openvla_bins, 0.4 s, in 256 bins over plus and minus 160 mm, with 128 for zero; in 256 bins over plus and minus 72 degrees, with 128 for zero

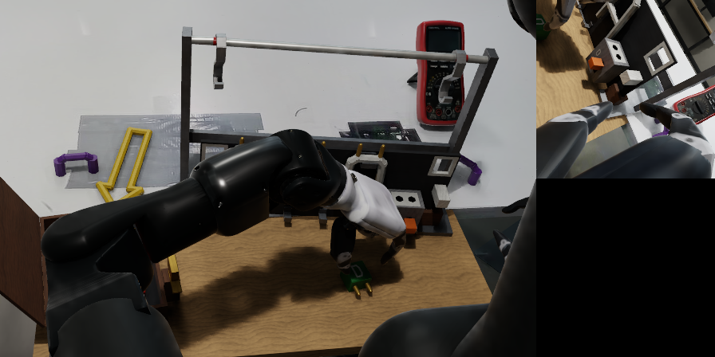R 303 57 851, -68 -26 68, 38 -92 2, 25, tips -6 89 168, -6 138 177, -16 96 119, -34 97 119, -51 98 109. L 128 113 866, -8 74 67, 93 -18 31, 46, tips -14 87 171, -15 154 177, 1 103 122, 22 107 121, 38 110 118. Camera 719, 10 -71 -70

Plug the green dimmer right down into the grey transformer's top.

129 129 129 128 128 128 77 128 128 128 128 128 128 128 128 128 128 128 128 128 128 128 127 129 131 121 129 125 141 128 128 128 128 128 128 128 128 128 128 128 128 128 128 128
